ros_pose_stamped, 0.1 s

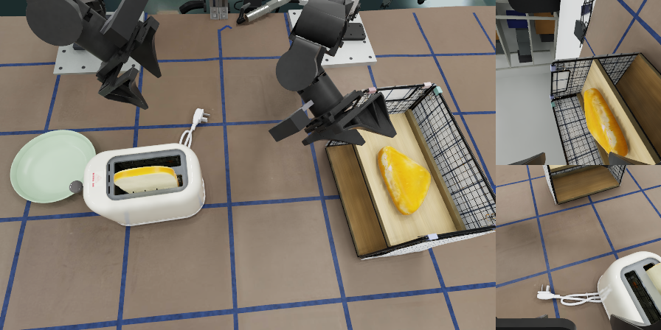R 405 -145 245, 16 68 -71, 97 -26 -3, 74. L 531 265 265, 72 58 -38, -31 -21 -93, 74. Camera 778 -5 702, -41 8 -91, 6 100 6
right_pose: {position: {x: 0.4048, y: -0.1449, z: 0.2450}, orientation: {x: -0.737, y: -0.559, z: -0.294, w: 0.242}}
right_gripper: {position: 0.0740}
left_pose: {position: {x: 0.5308, y: 0.2655, z: 0.2649}, orientation: {x: -0.742, y: 0.370, z: -0.234, w: 0.507}}
left_gripper: {position: 0.0740}

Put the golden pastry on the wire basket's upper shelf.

right_pose: {position: {x: 0.4047, y: -0.1449, z: 0.2452}, orientation: {x: -0.736, y: -0.559, z: -0.294, w: 0.242}}
left_pose: {position: {x: 0.5304, y: 0.2626, z: 0.2661}, orientation: {x: -0.742, y: 0.370, z: -0.238, w: 0.506}}
